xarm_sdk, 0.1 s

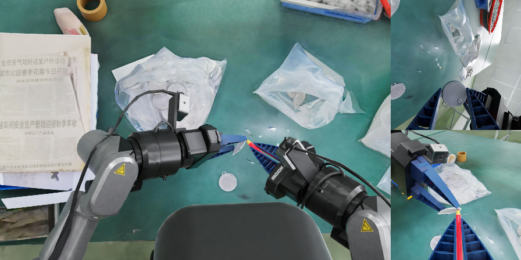R 277 -124 153, 56 63 -53, 73 -68 -4, 7. L 289 -80 149, 19 -83 -53, 24 -49 84, 41. Camera 129 7 1117, 20 -1 -98, -4 -100 0
right.set_servo_cartesian([277.0, -123.5, 152.9, -176.0, -57.9, 43.5])
right.set_gripper_position(60)
left.set_servo_cartesian([289.3, -80.4, 149.2, 122.5, 6.4, 16.7])
left.set_gripper_position(343)

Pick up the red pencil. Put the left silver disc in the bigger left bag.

right.set_servo_cartesian([279.8, -121.8, 145.1, -175.7, -57.9, 43.2])
right.set_gripper_position(0)
left.set_servo_cartesian([289.1, -80.4, 149.1, 122.4, 6.4, 16.6])
left.set_gripper_position(249)
